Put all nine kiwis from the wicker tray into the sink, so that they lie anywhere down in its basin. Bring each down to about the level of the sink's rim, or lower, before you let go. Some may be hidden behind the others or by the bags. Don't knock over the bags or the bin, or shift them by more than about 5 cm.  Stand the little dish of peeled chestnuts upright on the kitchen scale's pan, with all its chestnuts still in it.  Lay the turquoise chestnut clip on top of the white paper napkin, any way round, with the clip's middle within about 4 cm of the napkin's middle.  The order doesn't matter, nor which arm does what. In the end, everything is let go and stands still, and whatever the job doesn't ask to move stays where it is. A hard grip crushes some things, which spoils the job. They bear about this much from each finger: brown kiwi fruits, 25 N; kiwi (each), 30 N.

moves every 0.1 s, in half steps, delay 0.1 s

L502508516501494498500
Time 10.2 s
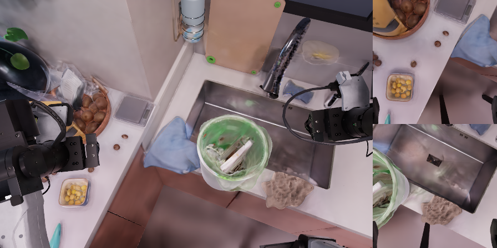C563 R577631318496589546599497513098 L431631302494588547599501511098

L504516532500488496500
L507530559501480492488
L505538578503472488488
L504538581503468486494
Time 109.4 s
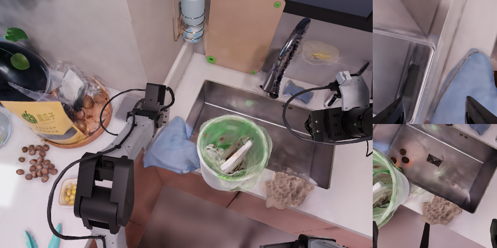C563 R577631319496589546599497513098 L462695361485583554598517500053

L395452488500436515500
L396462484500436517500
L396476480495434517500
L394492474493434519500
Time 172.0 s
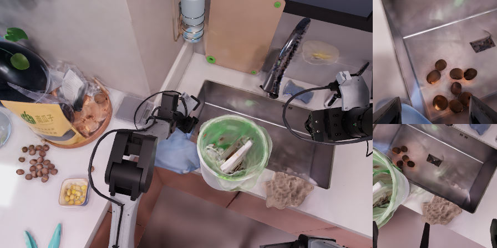C563 R577631319496589546599497513098 L497718371547572551576496435060

L406370488510454485500
L395366494511448483500
L388366504514444482500
L396386506514444482500
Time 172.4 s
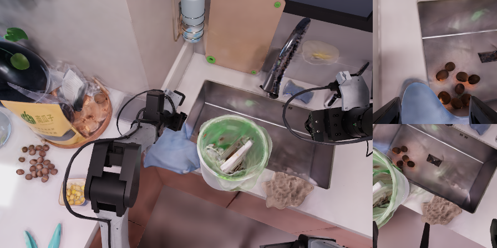C563 R577631319496589546599497513098 L484704367539570560588491453060

L408410499511446483500
L435434502510458487500
L432440503510458487500
L425438504510454485500
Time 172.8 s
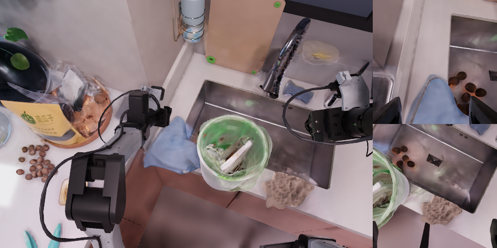C563 R577631319496589546599497513098 L471695366528567569596485475060

L410440503511446483500
L405438507513442484500
L408446508515442484500
L412454510513442484500
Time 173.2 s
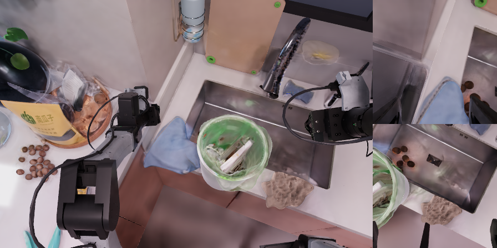C563 R577631319496589546599497513098 L459693365515566573598478499060

L408460508513440484495
L404460509512440486495
L397460508512440486500
L391464508512442486500
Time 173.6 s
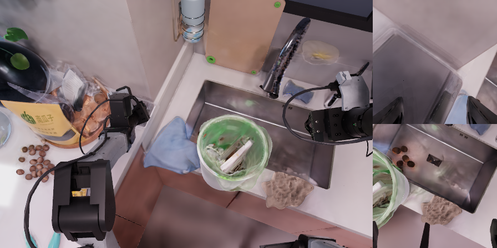C563 R577631319496589546599497513098 L446693364499566575592471526055

L416464509513456490500
L415464513512460492500
L415466518512462492500
L410470520509462493500
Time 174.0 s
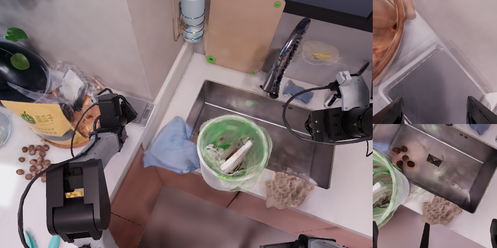C563 R577631319496589546599497513098 L433692364487565575583466545055

L428482512506470496500
L439494508501476496500
L450498506501482496500
L449494509503484497500
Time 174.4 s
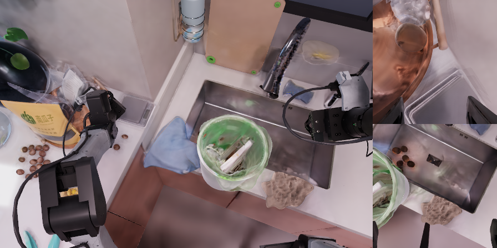C563 R577631319496589546599497513098 L423690365479564573574462555055

L449490509504484500500
L455488510504486500500
L463488511504490501500
L468488511504490501500
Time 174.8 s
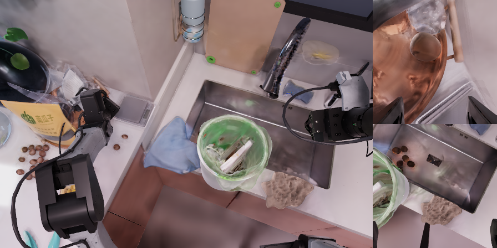C563 R577631319496589546599497513098 L417691365476565572570461559055

L468490509502490501500
L468490509502490501500
L467490508504492501500
L472490506504492501500
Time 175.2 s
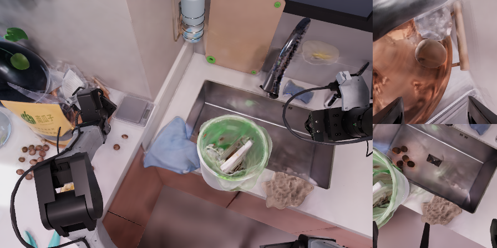C563 R577631319496589546599497513098 L414691366474565571568460561055

L478490506504494501500
L486488507504496501500
L488486508
L488486508
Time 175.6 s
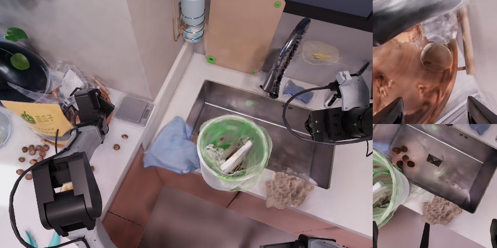C563 R577631319496589546599497513098 L413691366474566571567460562055

L487486510503496503500
L488488508
L490492503
L494500498
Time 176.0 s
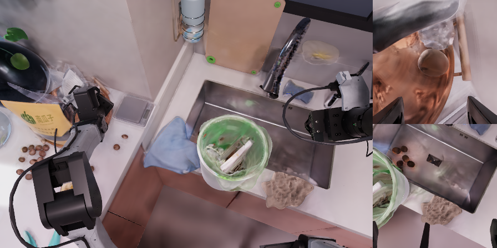C563 R577631319496589546599497513098 L412689367473564572567459562055

L496502499
hold
hold
hold
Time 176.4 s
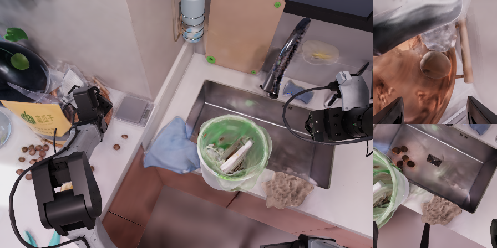C563 R577631319496589546599497513098 L411689367471564571567460563055

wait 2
L497510512
L493520523
L486534540500502500495
L481540546502502501495
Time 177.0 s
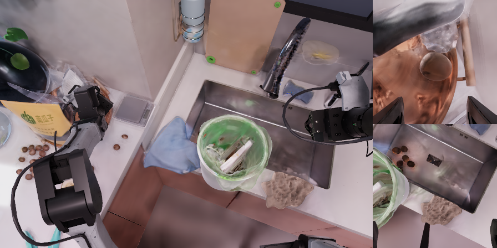C563 R577631319496589546599497513098 L410692369471565571567460563054

L483532543
L486522540
L491510537506504500500
L493504538506504500500
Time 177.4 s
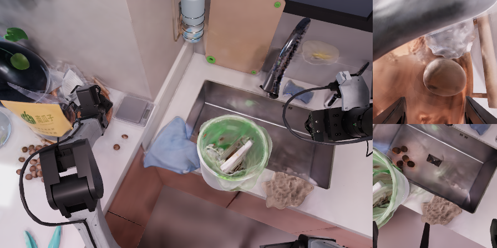C563 R577631319496589546599497513098 L407700374471566569566461565051

L494504532506504500500
L496506526504504500500
L498506521504506500500
L499506519504506501500
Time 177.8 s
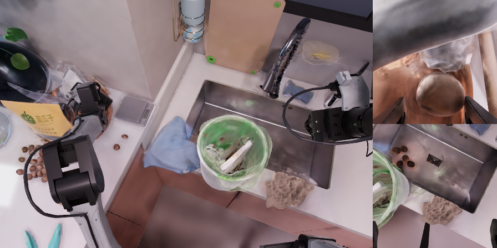C563 R577631319496589546599497513098 L406701378471565570566461564051

L499506519
L499508519
L498508514
L500504511502504501495
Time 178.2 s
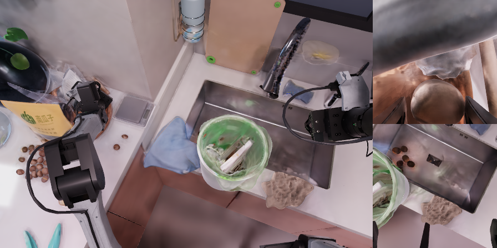C563 R577631319496589546599497513098 L405703381471565571566460564051

L501502507502504501495
L500502504500504500495
L501502503500504500495
L501502503500504500495
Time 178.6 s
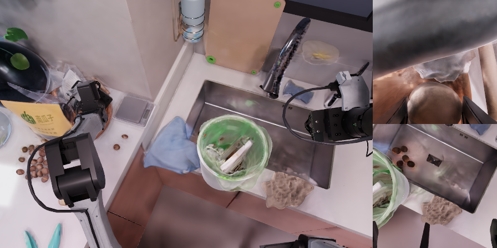C563 R577631319496589546599497513098 L405703381471564571566460563046

L502502501500502500495
L502502501500502500508
hold
L502502501
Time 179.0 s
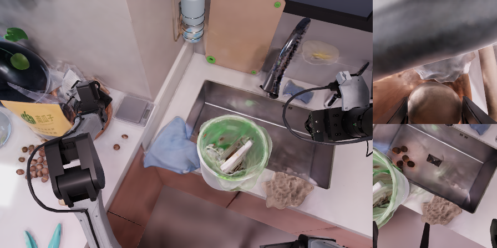C563 R577631319496589546599497513098 L405703382472564571567460563046

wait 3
L501486496
L499470491
L499450482
L498428473
L508394471
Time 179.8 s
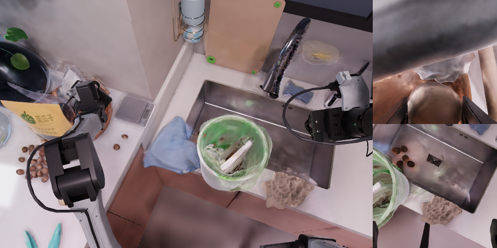C563 R577631319496589546599497513098 L405703381472565571567460563046

L517362474504502501500
L552348478506512507500
L584354474506524511500
L603390470506532513500
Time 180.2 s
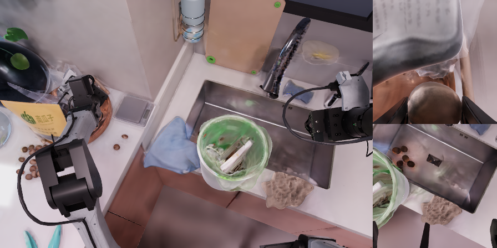C563 R577631319496589546599497513098 L406690378473566571568461562046

L615428467502536512500
L609454466502536512500
L573462473503526510500
L570460476506524511500
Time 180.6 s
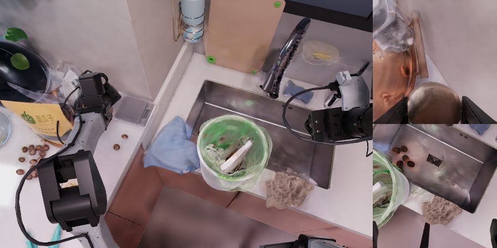C563 R577631319496589546599497513098 L423683374483566573580465550046

L575452481513526512500
L587454477514530514500
L577450486515526510500
L576452488515526510500
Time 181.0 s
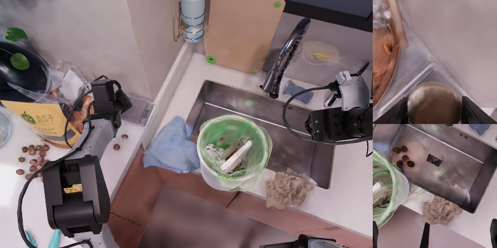C563 R577631319496589546599497513098 L434686370490568573587470540046

L576456488517528511500
L585464481515530510500
L571462485516524509500
L575464489516526509500
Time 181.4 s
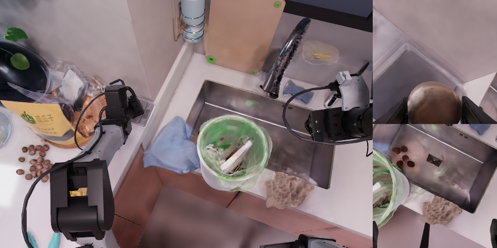C563 R577631319496589546599497513098 L445688367497567574593474527046

L575466489518528509500
L584472484517530511500
L572466488516526509500
L572470492516528509500
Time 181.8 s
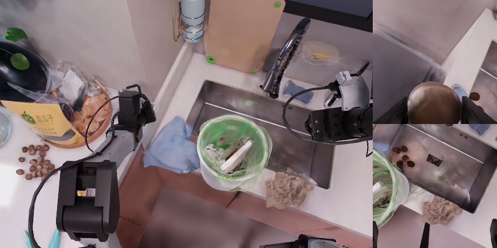C563 R577631319496589546599497513098 L456692364505568574596478514046

L572474499516530509500
L579488497516532509500
L585506498513536510500
L589526499509538510500
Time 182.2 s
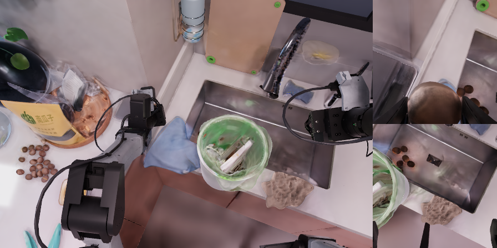C563 R577631319496589546599497513098 L467692364513565575598482499046

L582538499506538511500
L576542503506538511500
L577534512508540512500
L573520521511538509500
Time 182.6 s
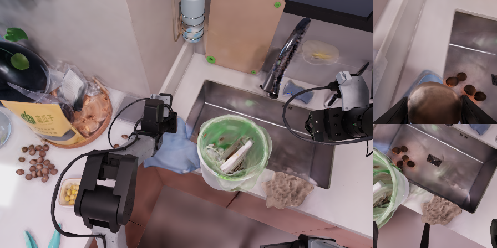C563 R577631319496589546599497513098 L477701363521567571598487483046

L575516528513538510500
L576518531514540508500
L570520528512538507500
L570528528510540508500
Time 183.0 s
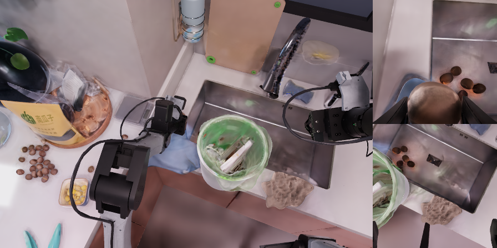C563 R577631319496589546599497513098 L488711366531569566593493464046

L571532527509540510500
L567530527507540509500
L569538521505540509500
L569544517503542510500
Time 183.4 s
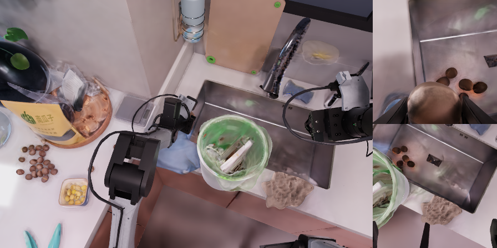C563 R577631319496589546599497513098 L497719372539569561585499448046

L565544515501540509500
L566548512500540511500
L569550511500542511500
L567550510500540511500
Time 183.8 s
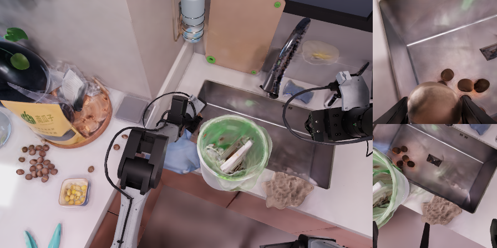C563 R577631319496589546599497513098 L505729376545571554574504433046

L563556504499538508500
L555558496496532505500
L549552496497528503500
L542542493497522503500
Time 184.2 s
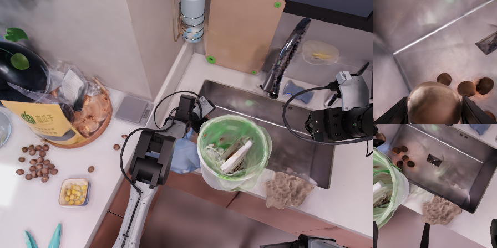C563 R577631319496589546599497513098 L513740380550572547562508422046

L537526493497518501500
L533514492498514499500
L530508495499512497500
L528508494499510497500
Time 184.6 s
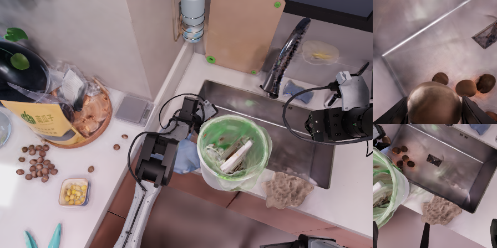C563 R577631319496589546599497513098 L516747380552574544557508418046

L526508495497508497500
L525508493497508497500
L527506492498508495500
L527506492498508495500
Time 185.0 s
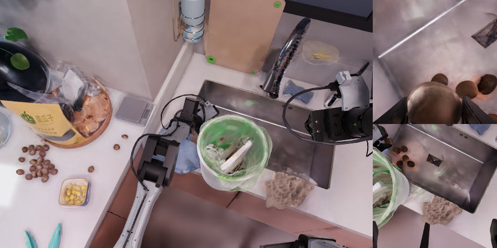C563 R577631319496589546599497513098 L517749381552574543555509417046

L525502493500508496500
L522496494500506496500
L520490493500506496500
L521484496500504496500
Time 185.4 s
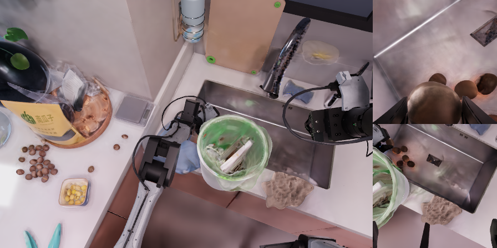C563 R577631319496589546599497513098 L518752380553574542554508416046

L521484496500504496500
L521484496500504496500
L519486497
L513486499
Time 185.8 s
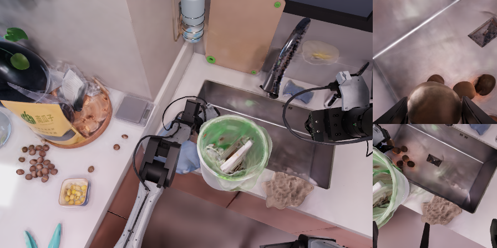C563 R577631319496589546599497513098 L520752380554573541553508416046

L506486502
L500488504
L498488506
L498488506
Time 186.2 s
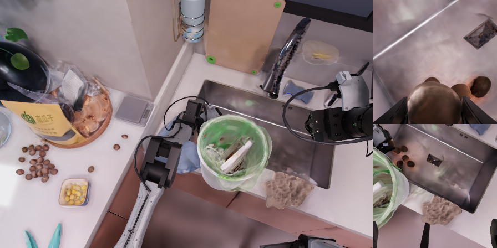C563 R577631319496589546599497513098 L521752379555573540552507415046

L498488506
L498488506
L500490506
L500490504
L500490504
L500490504
L500490504
L502490505502500501516
L502490505502500501516
L500492504502500501510
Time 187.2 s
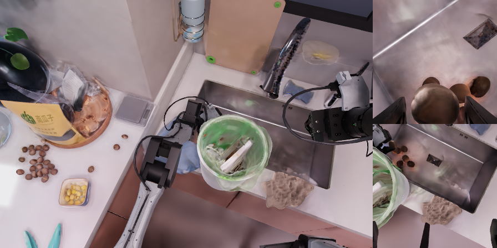C563 R577631319496589546599497513098 L521752379555573540552506415056

L499494504
hold
hold
L496484500
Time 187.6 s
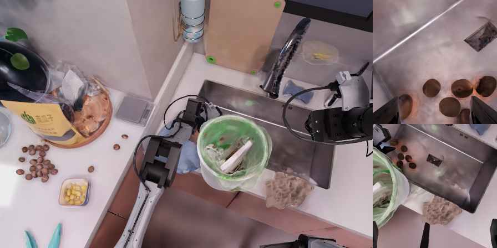C563 R577631319496589546599497513098 L521750380556573540552507415061

L492466503
L479426498499498502500
L467400491497496501500
L435400467495488502493
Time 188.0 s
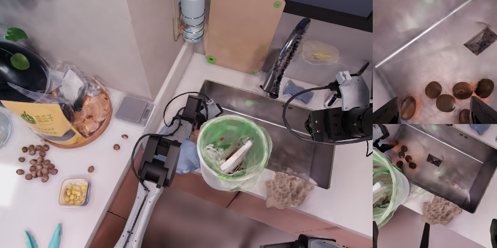C563 R577631319496589546599497513098 L521742380556573540553507415061

L410408455494482504493
L392432437491476505490
L386446435491470505494
L387452433493468506490
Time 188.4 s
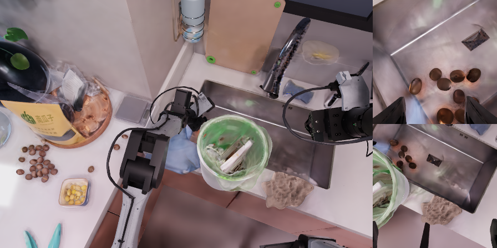C563 R577631319496589546599497513098 L509723372552574542559505419051

L389450434493468506493
L390444436495468507491
L390442436495468507495
L387444433493468508493
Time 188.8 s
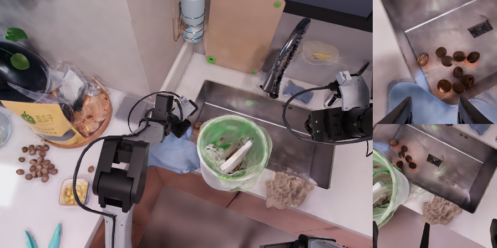C563 R577631319496589546599497513098 L491711361543577547570504429039

L387450426489468506500
L386458419484466507495
L386464413482466508500
L388468409480466507500
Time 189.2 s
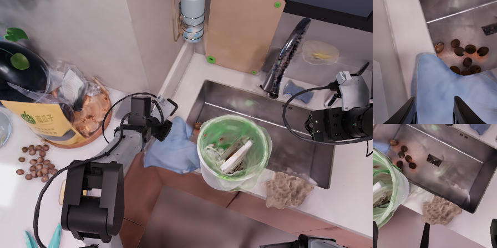C563 R577631319496589546599497513098 L474696352534577554581506441032

L389468406478468506500
L404482412476470505500
L416492419476474505500
L429506424474478505500
